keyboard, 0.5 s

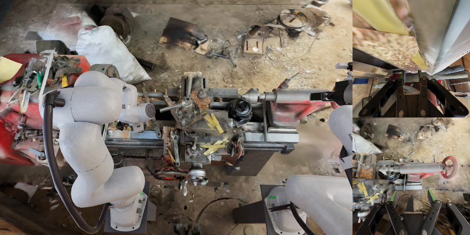R 575 725 454, 2 86 51, 100 -2 -2, 88. L -359 1117 545, -66 73 20, -29 -1 -96, 42. Camera 1129, -1 89 45, 100 2 0

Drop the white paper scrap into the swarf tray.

L> d1 r4 x25
